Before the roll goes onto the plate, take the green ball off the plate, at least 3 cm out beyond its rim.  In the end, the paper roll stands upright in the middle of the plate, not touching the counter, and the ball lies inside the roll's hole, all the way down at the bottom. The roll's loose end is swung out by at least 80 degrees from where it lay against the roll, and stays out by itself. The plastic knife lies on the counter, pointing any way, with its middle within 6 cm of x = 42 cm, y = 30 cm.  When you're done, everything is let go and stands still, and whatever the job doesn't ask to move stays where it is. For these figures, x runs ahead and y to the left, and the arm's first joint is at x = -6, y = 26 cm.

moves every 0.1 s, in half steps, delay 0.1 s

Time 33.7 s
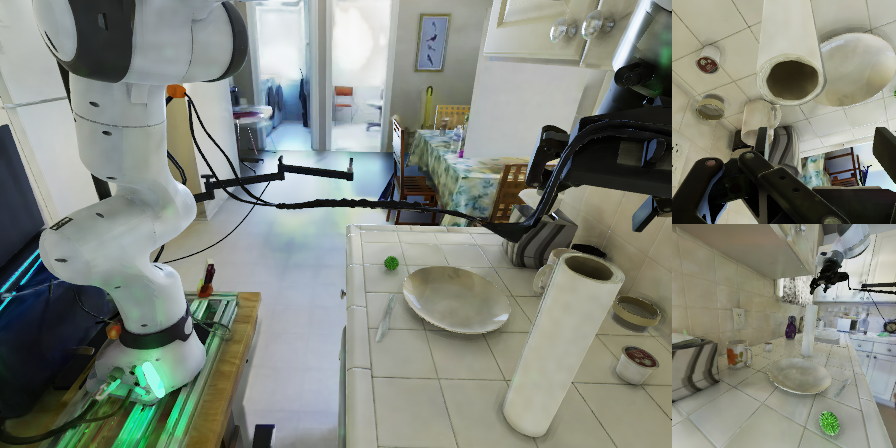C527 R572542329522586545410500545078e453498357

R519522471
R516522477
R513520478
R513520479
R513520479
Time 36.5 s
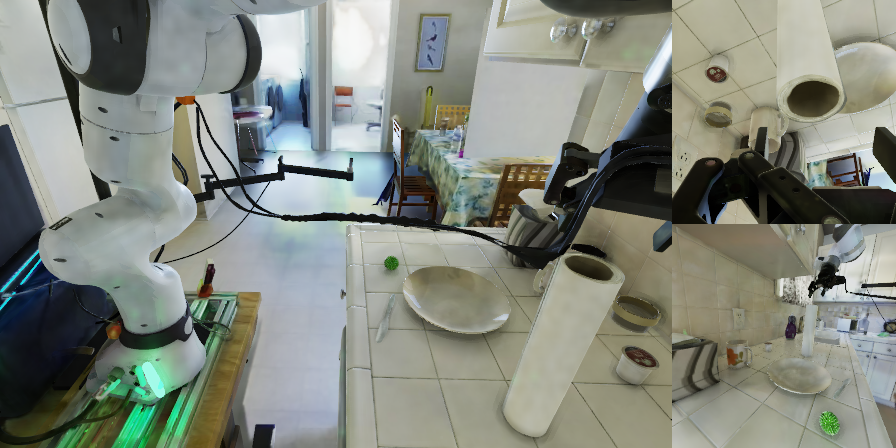C527 R574546325522587545411499545078e457501355

R502566492499510497500
R504546497498508495500
R508536506498504495500
R509528509496502494500
R511524510496502494500
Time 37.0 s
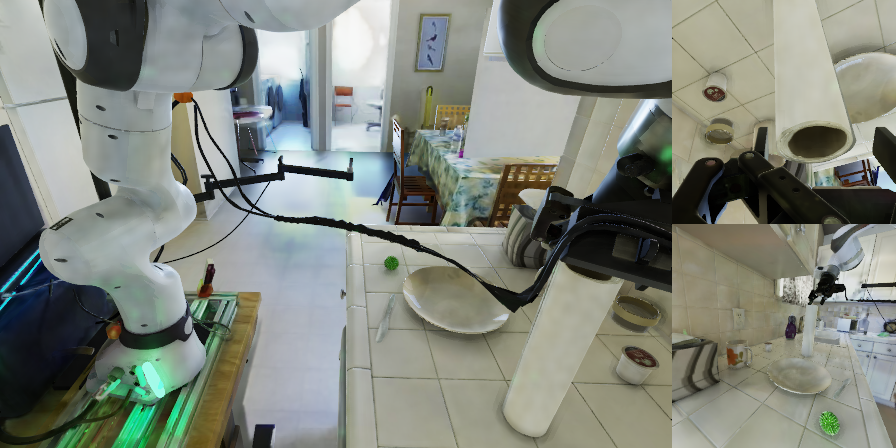C527 R574556324522586545413496549078e456500356

R511518505496502494500
R509516505496500494500
R510516503496500494500
R510516503496500494500
R512516504496502494500
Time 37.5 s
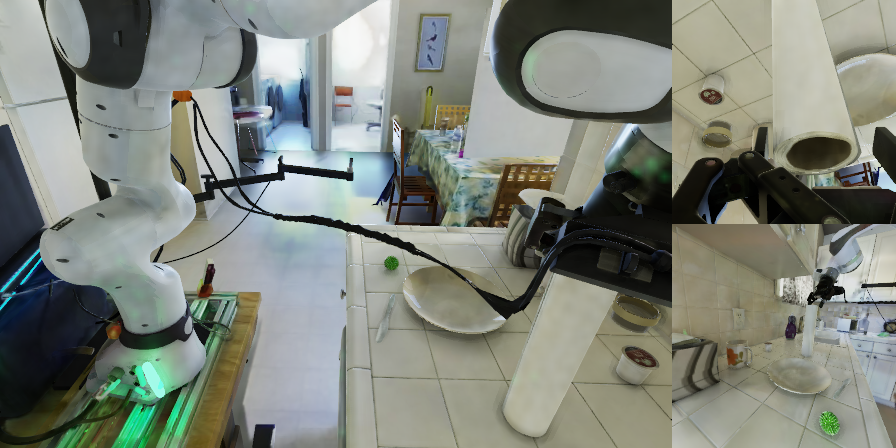C527 R574560326522587545413496549078e456499357

R513516505496502494500
R512514504496502494500
R510508503496500494500
R509504500496500494500
R508500497496500494500
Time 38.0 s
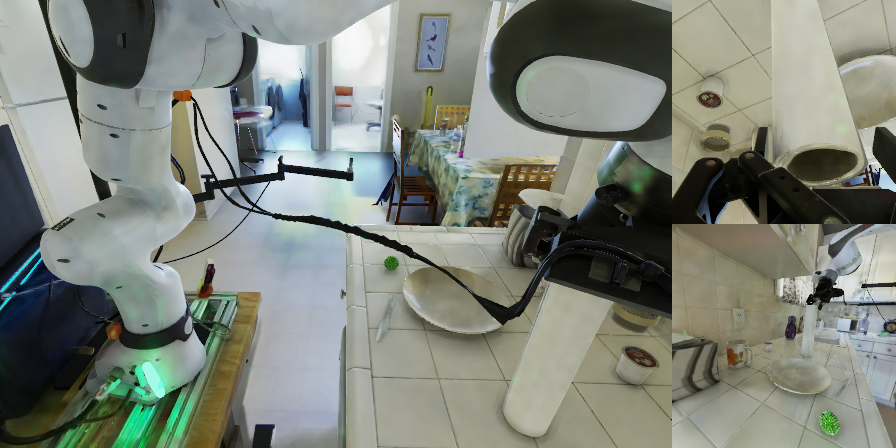C527 R575563328522587545413496549078e456499357

R509500496496502494500
R509500496496502494500
R505500498498500495500
R503500499500500496460
R501500498499500497460
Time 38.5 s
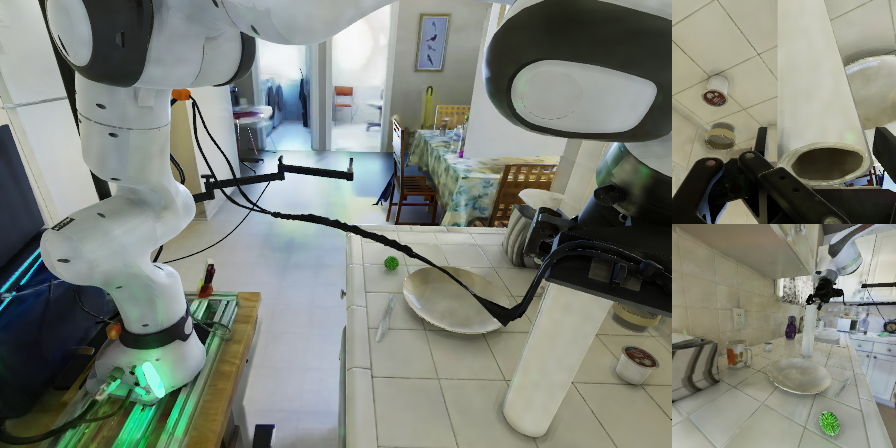C527 R576563328524587544413499549077e455499357

R501500498501500498460
R501500498500500500460
R501500498500500500460
R501500498500500500460
R501500498500500500460
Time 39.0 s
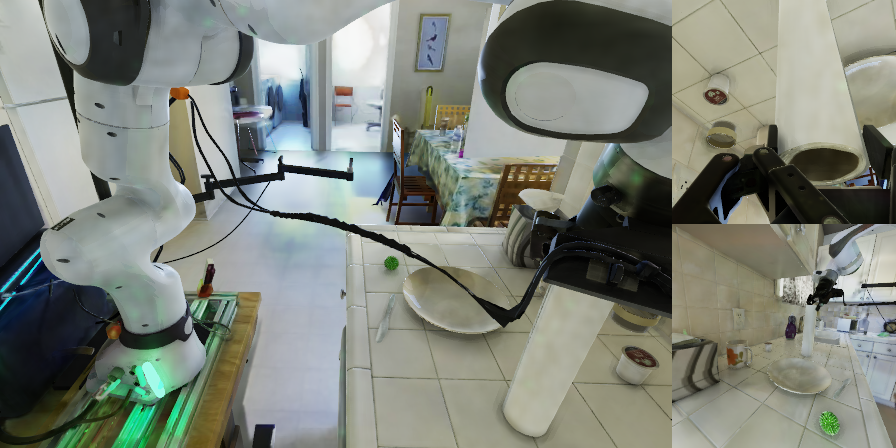C527 R576563328525587544413500550064e455499358

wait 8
R501454503
R500408509500502500490
R494406538500508500490
R486422567503514504490
R482452576502516505490
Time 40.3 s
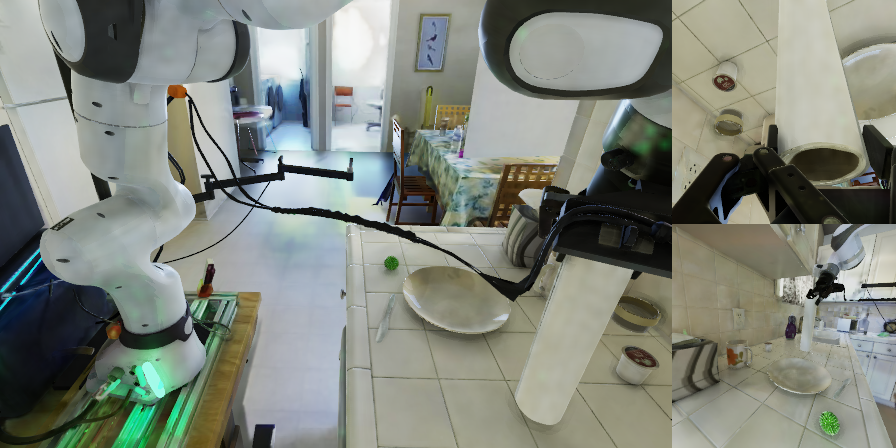C527 R577554329528586543414503551064e453498358

R477482589501518507490
R476500591498522508490
R474508583498522508490
R470508586497522505490
R467506587497524505490
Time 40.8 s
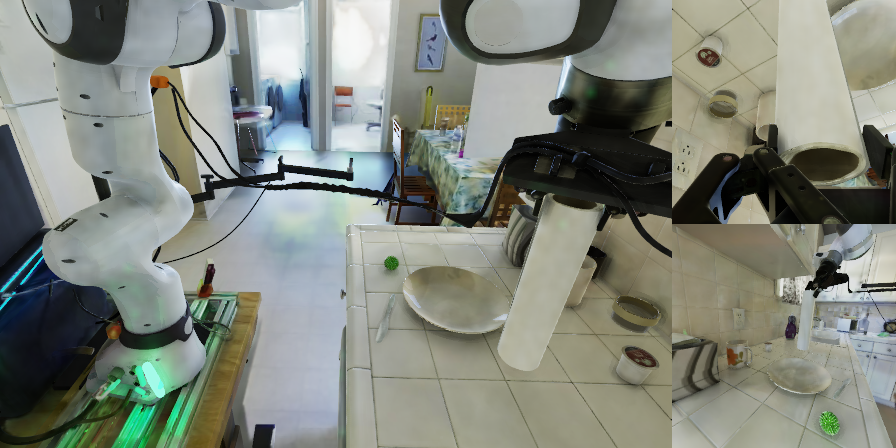C527 R577549345531585542419501559064e445493364

R468504576497522505490
R468502582497524505490
R469502583496524503490
R471502575496522503490
R471504579496524503490
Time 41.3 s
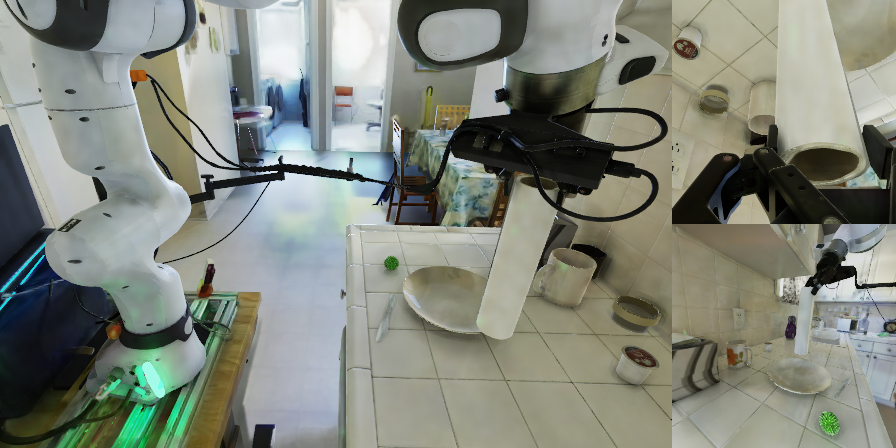C527 R574549361535586538426500568064e435490369

R470502581498524504490
R474502574498524504490
R475502577498524504490
R476500580496524503490
R477500571496522503490
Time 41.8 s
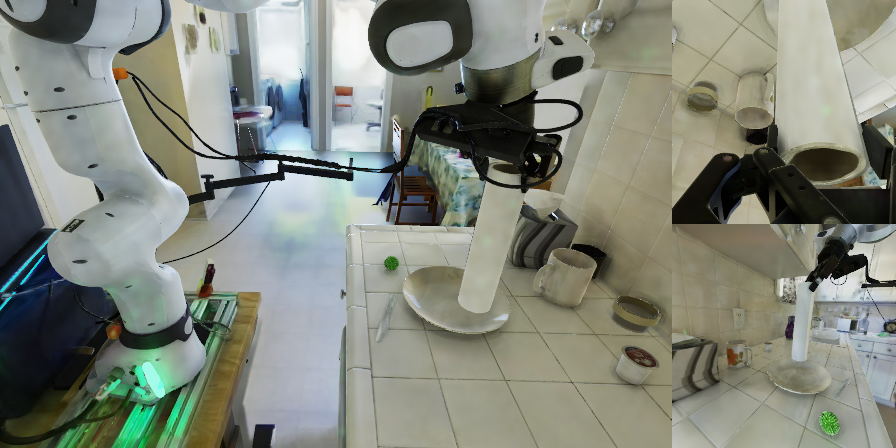C527 R571550377539586534435499576064e427488373

R479512563496520503490
R482522549497518501490
R486524533497516501490
R489530517499512502490
R492530507499510502490
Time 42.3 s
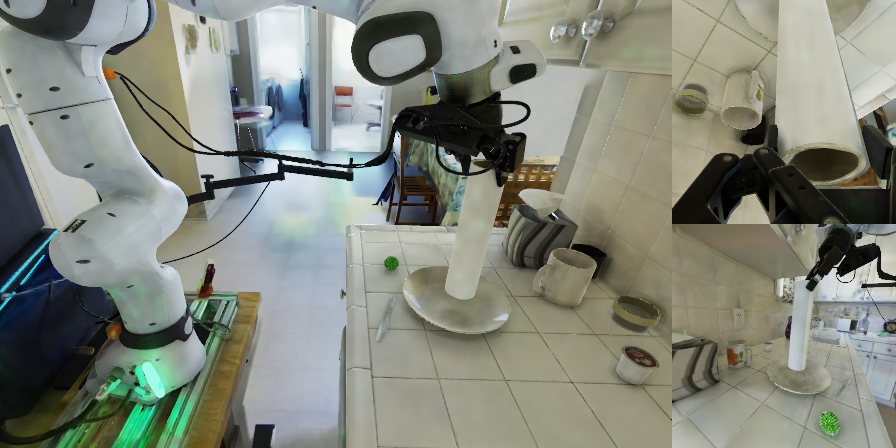C527 R569553389541586530442500581064e423488375

R493526501499508502490
R495516502499506502490
R496512503
R498510504
R500512504
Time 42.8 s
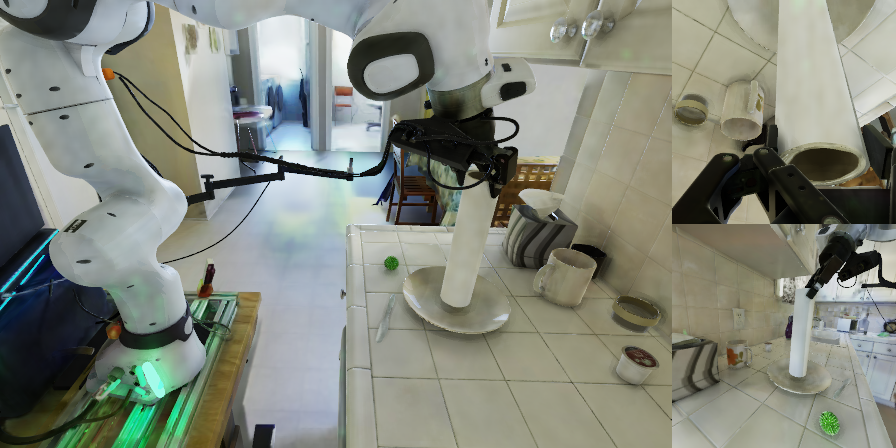C527 R568558389541586529443500582064e422488376

R500516504
R500516504
R502512505
R502506505
R504500506
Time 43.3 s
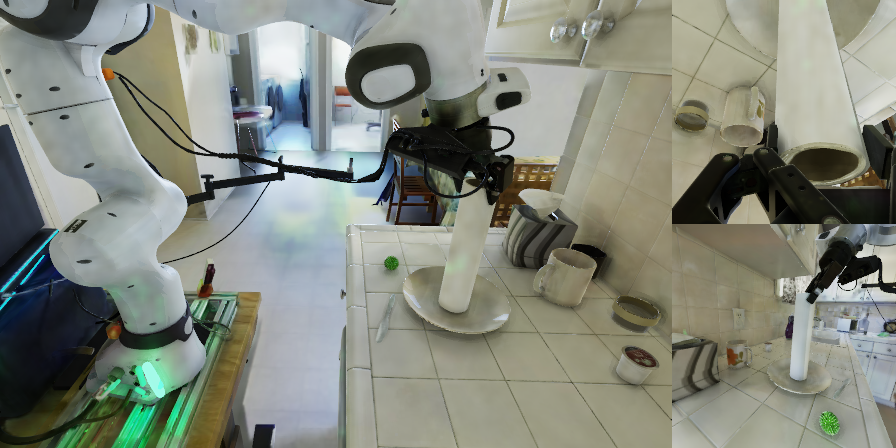C527 R568561388541587528444500583064e422488376

R504498506
R504498506
R504498506
R504498506
R503498504500502500514
R503498499500502500514
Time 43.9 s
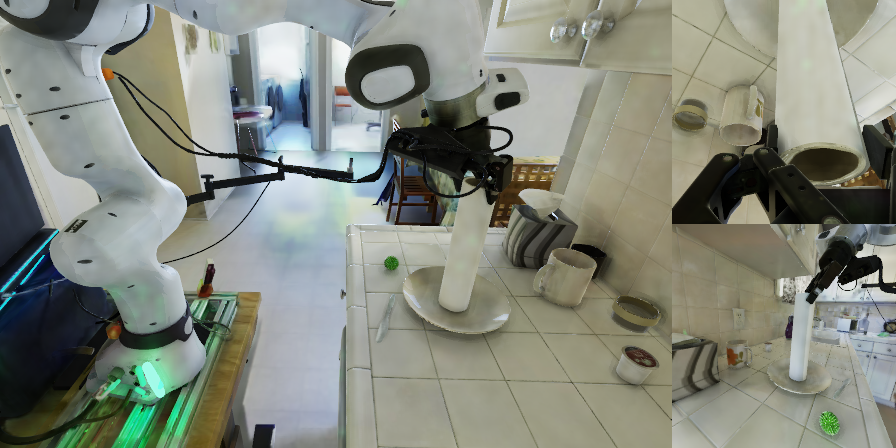C527 R568561389542586528444500583064e422488376

R502500496499502502514
R502500496499502502509
hold
hold
hold
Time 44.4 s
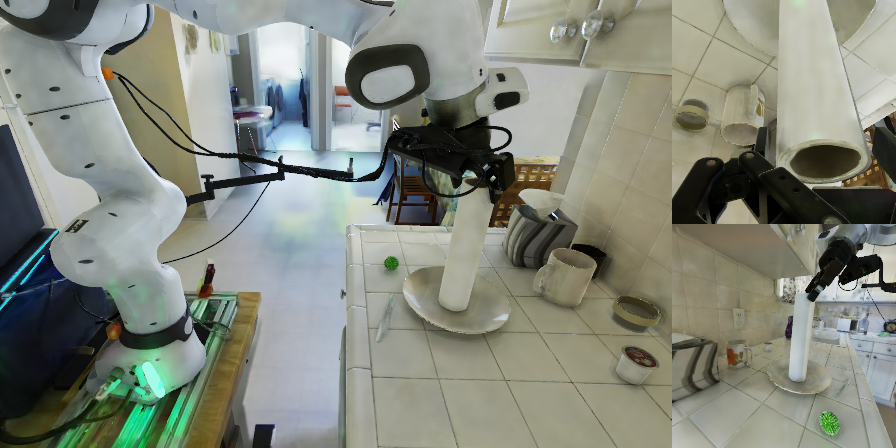C527 R568560389542586528445499584078e422488375

hold
hold
hold
hold
hold
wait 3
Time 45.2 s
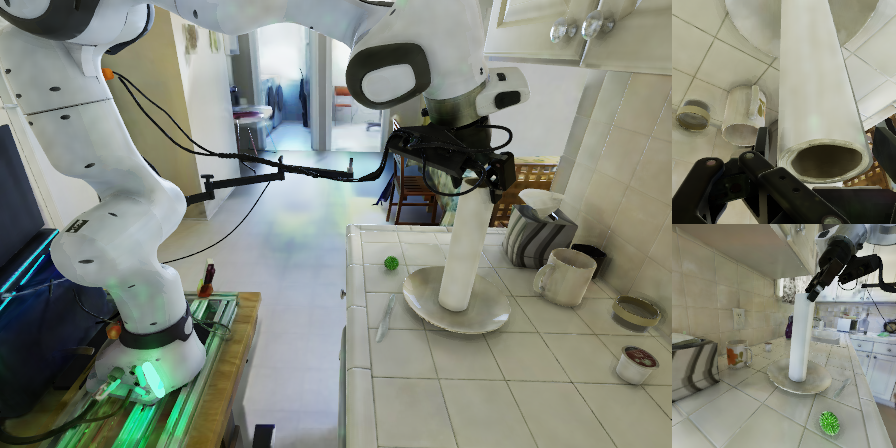C527 R568560389542587527445500584078e423488375

hold
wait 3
R493500492500488500500
R488500483500476500500
R487498473500466500500
R488496471503462499500
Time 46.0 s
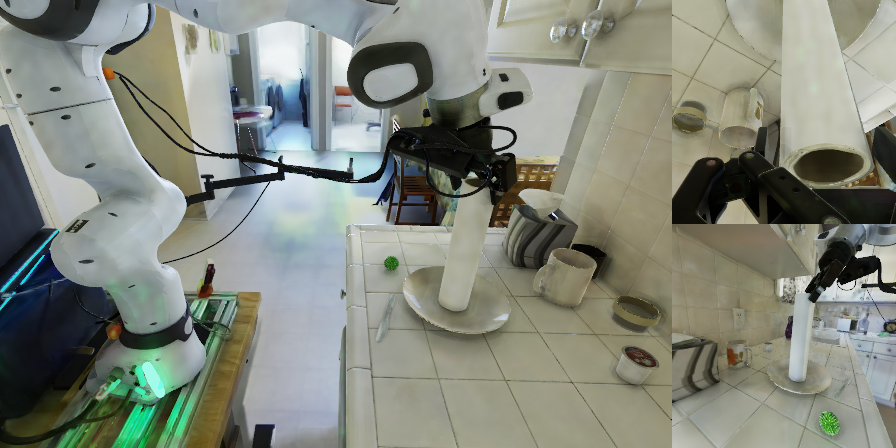C527 R567561388540587529441500581078e423488375

R497496483504474497500
R505496494504486496500
R511498505504494497500
R511498510
R510498512504504497500
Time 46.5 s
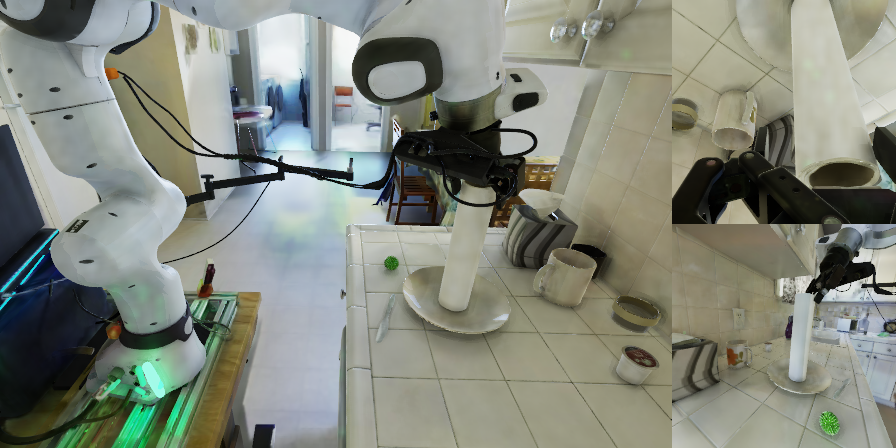C527 R567561383536588532433500574078e424488374

R510498512504510497500
R507498513504518497500
R508498511503524495500
R505498507501526494500
R500502504498528495500
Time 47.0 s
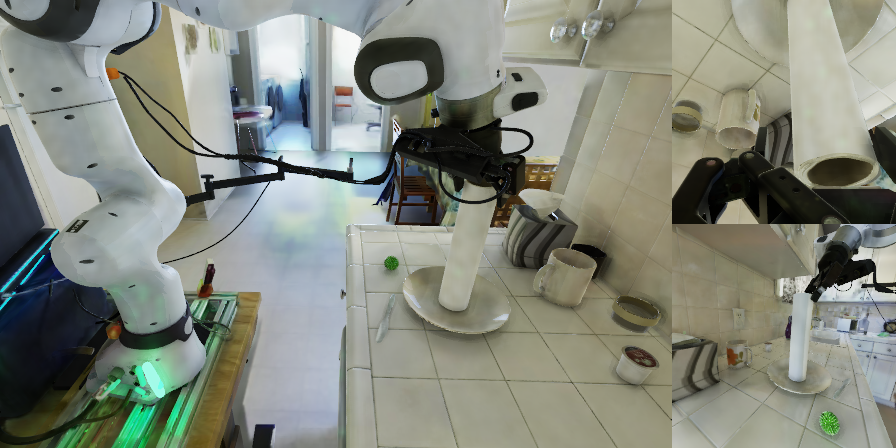C527 R568560385538587531439498579078e425488374

R497504505498528495500
R498504508498530495500
R501502512498530495500
R503502513498530495500
R510500512498530495500
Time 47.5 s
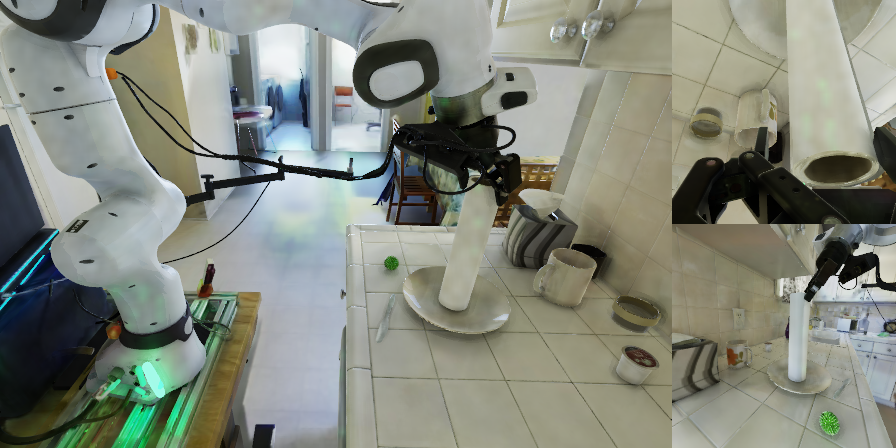C527 R571560388542587524453498589078e425488375

R517502511498530495500
R526502506498530495500
R534506504498532495500
R545506496498532495500
R552504490500530496500
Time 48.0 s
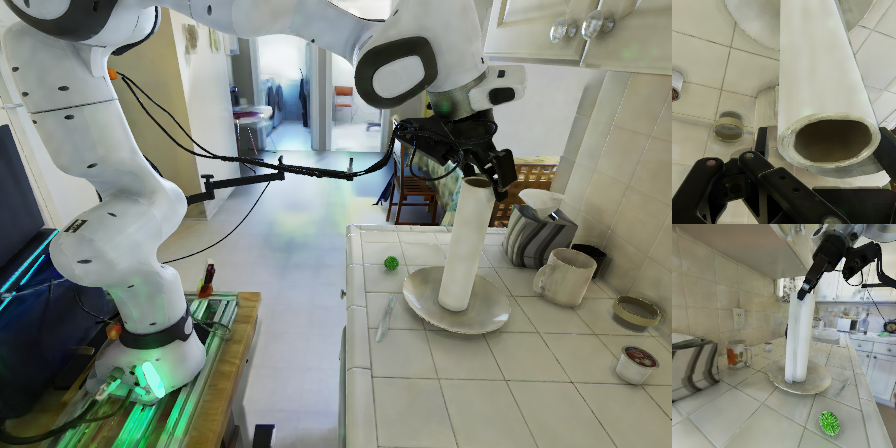C527 R574560391546587515471499596078e426488377

R554500482500528496500
R549500478500524496500
R543498477500520496500
R535498480500514496500
R529498483501510494500
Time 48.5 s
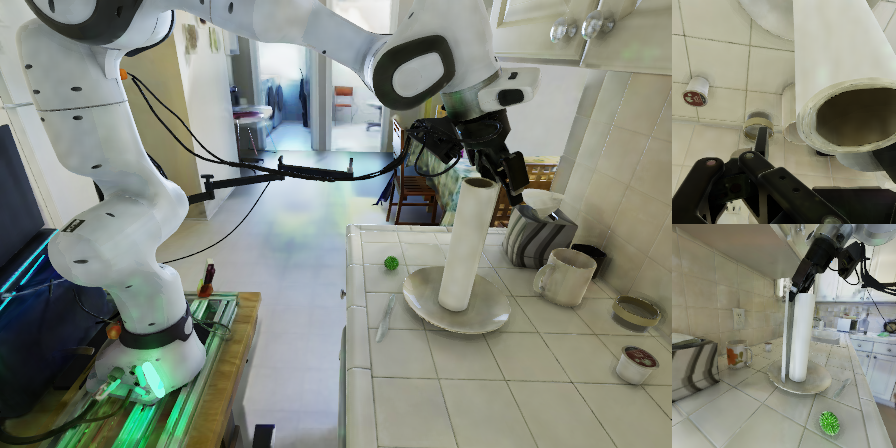C527 R580561387548588506487500599078e431489376

R524498483501508494500
R522498484500506496500
R520498483500506496500
R518498487
R513498491
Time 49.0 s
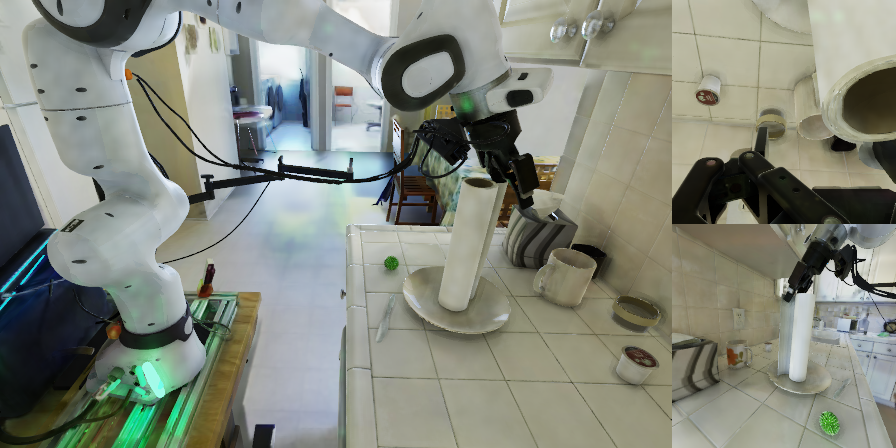C527 R583561384548587504491500600078e434489376

R509498496
R508498497
R507498499
R507500499
R504500500
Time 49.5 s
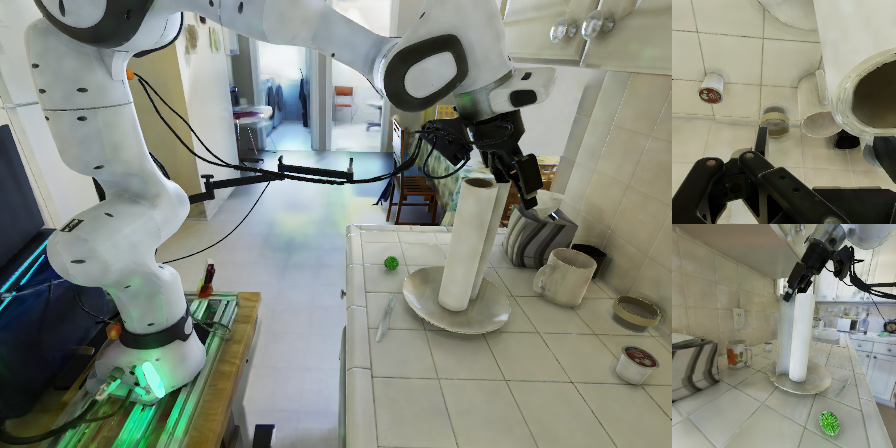C527 R584560383549587504492500600078e435489376

hold
hold
hold
hold
hold
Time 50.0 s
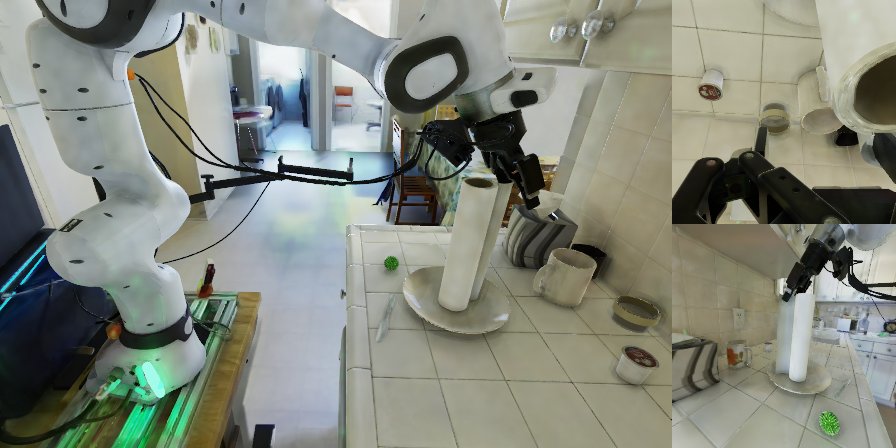C527 R585561383550587504492500600078e433489376

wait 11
R474458498501500494500
R451416495502500487500
R427410512501500489500
R408424527
R399450541502498501500
R396480555503498508500
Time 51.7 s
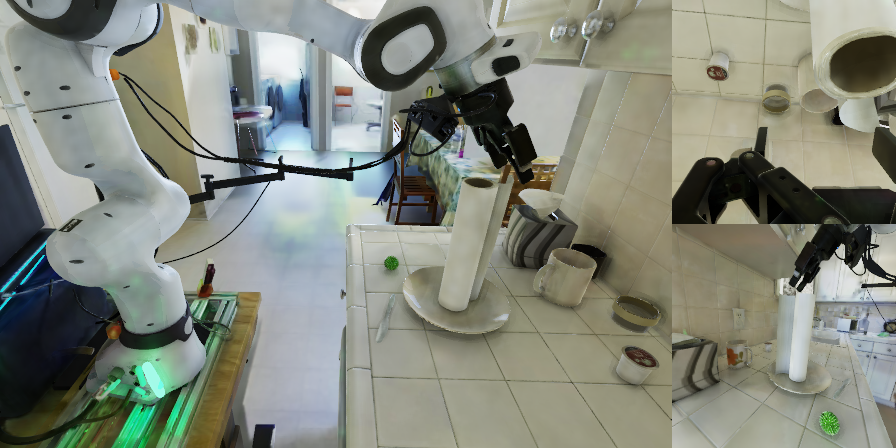C527 R579548385556583503493502600078e424488378

R399496563504500513500
R400502569504500513500
R421504554505500512500
R424510553505500512500
R421518554504500513500
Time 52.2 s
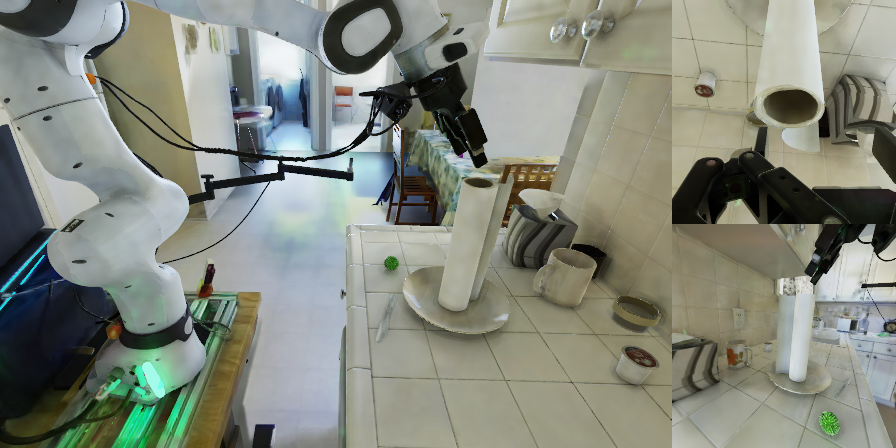C527 R564546395553585502492502600078e411488380

R416526561504500513500
R427520551505500512500
R432534546504500511480
R436550542504502511480
R435566544504502513482
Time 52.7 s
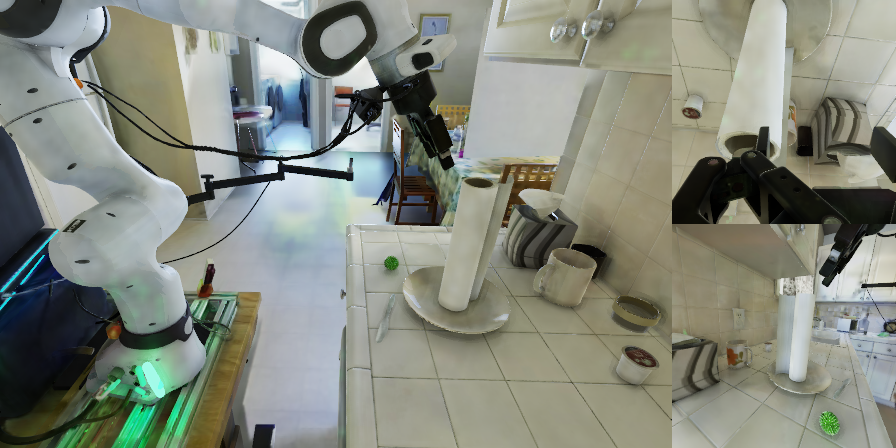C527 R553552404549587502492502600067e404489382

R448554536504500511492
R459558533505500507500
R464564531506500505500
R468576533506500505500
R472562529505500503500
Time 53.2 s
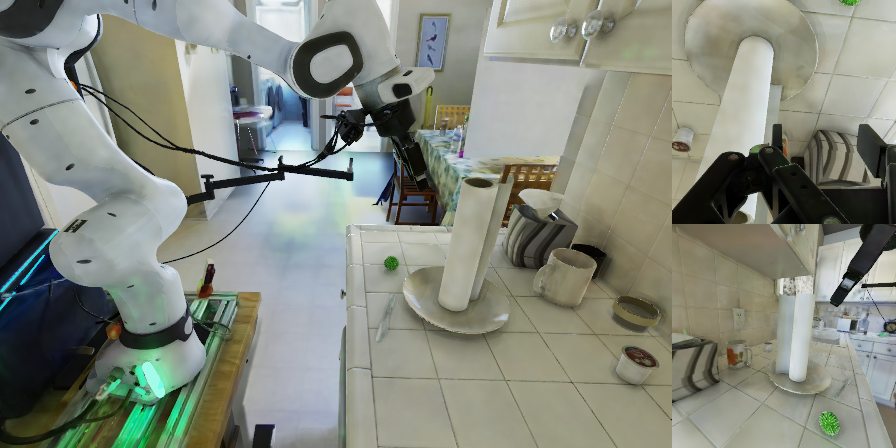C527 R546564408544590501492503600059e402489383

R475566532505500503500
R475570532507500504500
R473580536506500505500
R479564532506500505500
R481568533506500505500
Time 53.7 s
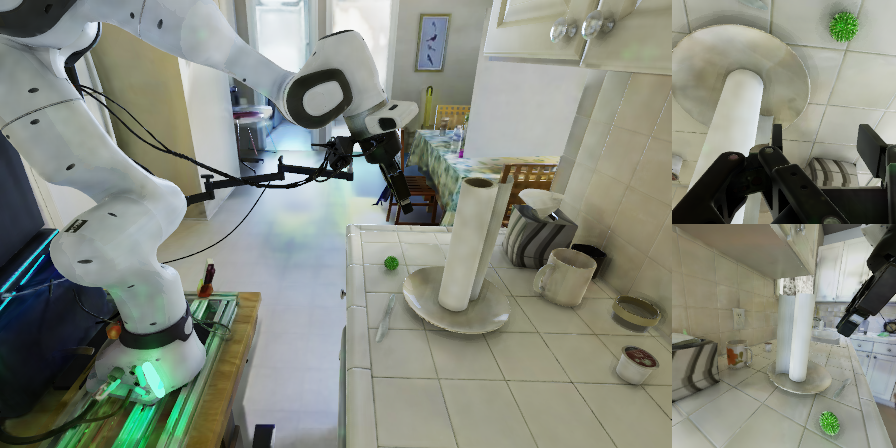C527 R541578411542591501492503600059e402489383

R482572536506500505500
R481578537506500505500
R483566534504500504500
R486560529
R489550526
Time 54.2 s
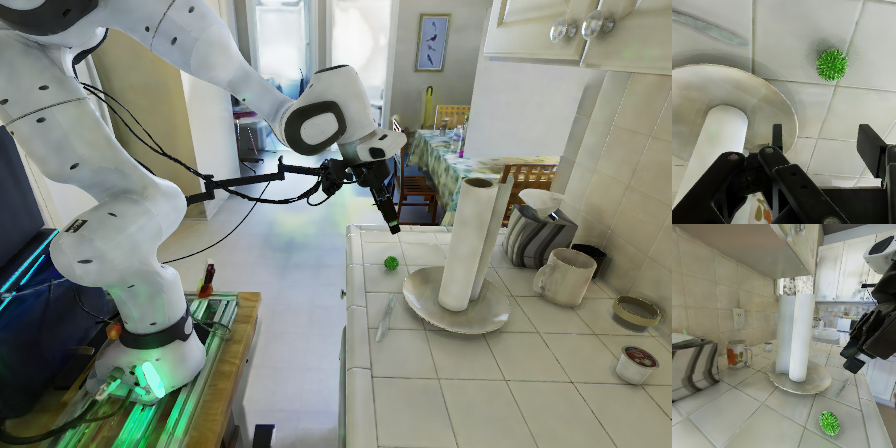C527 R536593416539592502492501600059e406489384

R492544521504502502500
R495538518
R499530515
R501524512501500503500
R502520510
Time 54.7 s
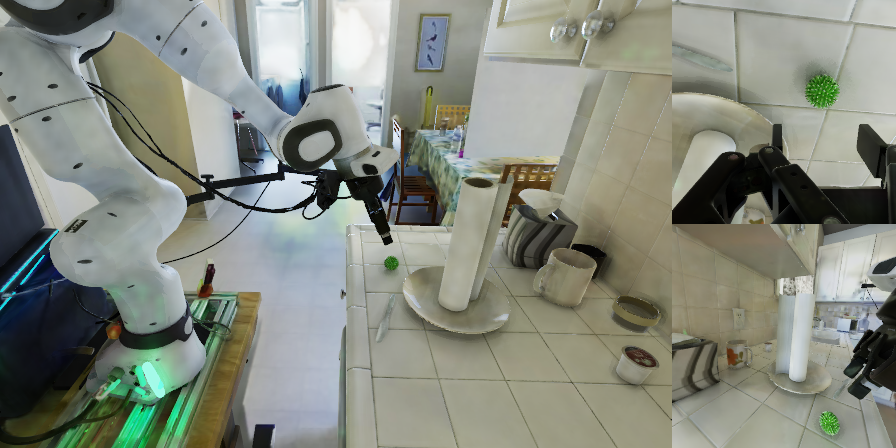C527 R533600418539592503492501600059e410488385

R504518511
R504518511
R503518513
R504514511
R504508509
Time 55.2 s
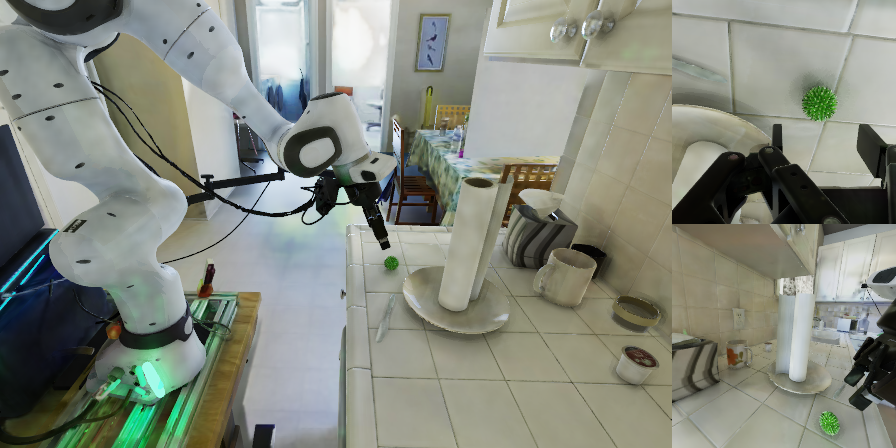C527 R533604419538592502492501600059e412488385

R506502505
R506500505
R506498505
R506498505
R506498505
R507498504
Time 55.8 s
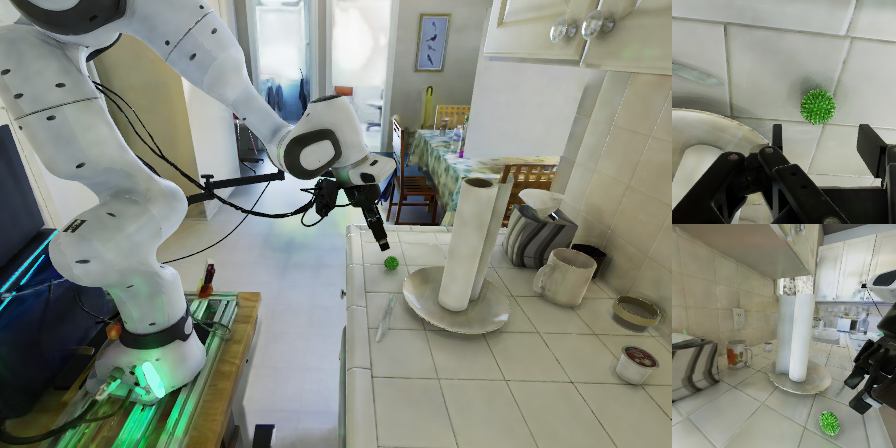C527 R533605419538592503492500600059e412488385

R505498503
R505498503
R504498502
hold
hold
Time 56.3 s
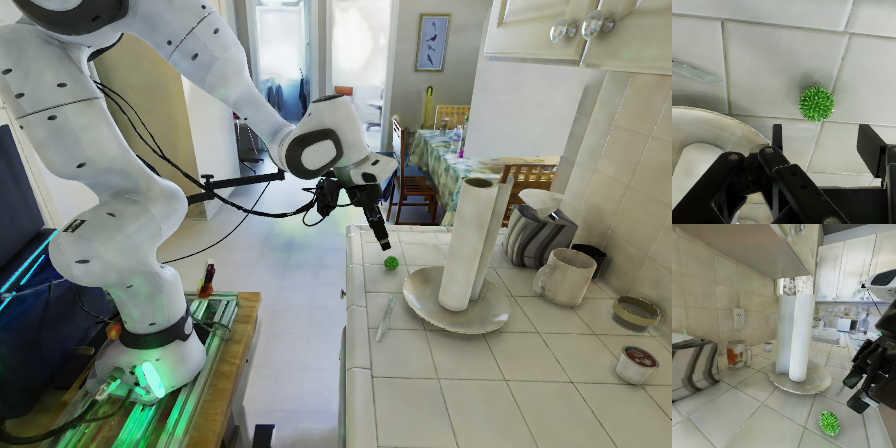C527 R533604420538592503492500600059e413488385

hold
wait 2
R507526504
R514548507
R520562510
R522562513
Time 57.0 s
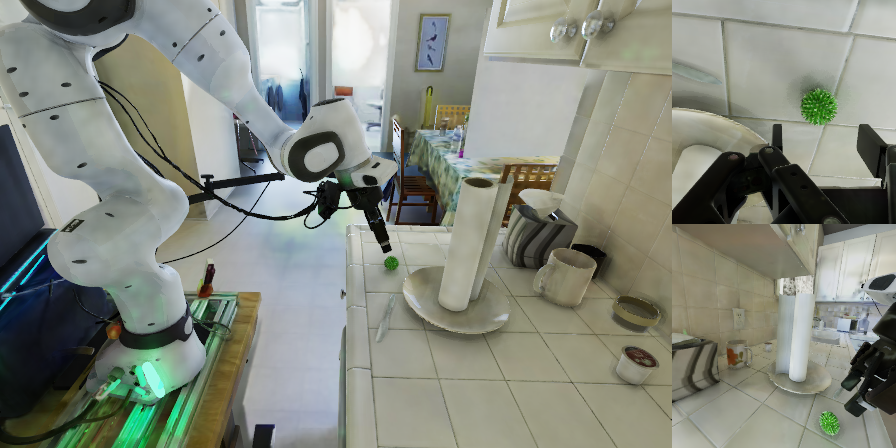C527 R534607420538592502492502600059e416488385

R521554515
R521542515
R518532513
R515524510
R513520509
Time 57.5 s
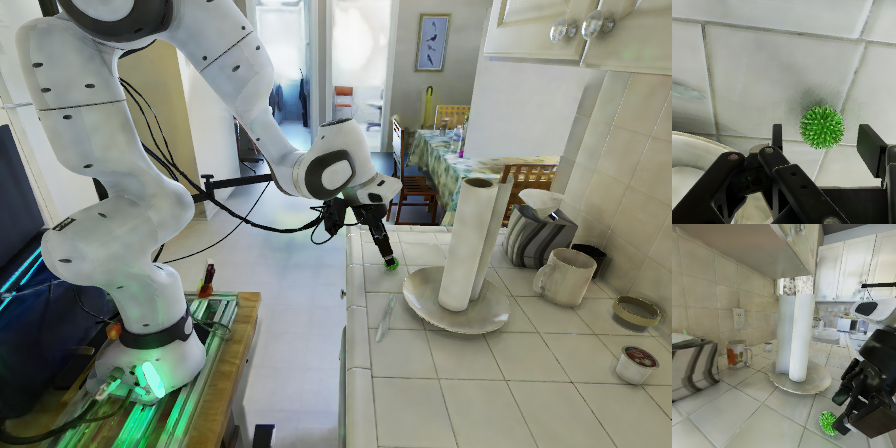C527 R537616421538593502492502600059e428489385

R512518508
R509518509
R509520509
R507514508
R505508507
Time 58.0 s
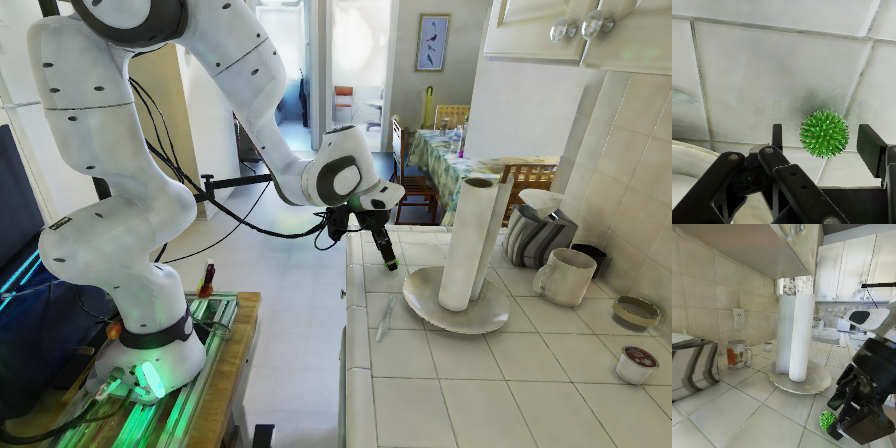C527 R539620421538593502492502600059e434490383

R503502508
R501500507
R499498506
R498498504
hold
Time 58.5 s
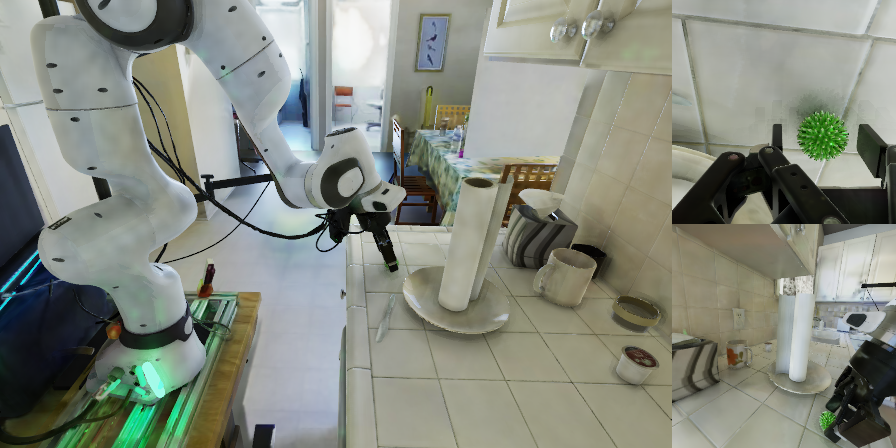C527 R539621422537593503492501600059e436490382

R498500499502500501460
R498500499502500501460
R498502499502500501460
R496502498500500500460
R496502498500500500463
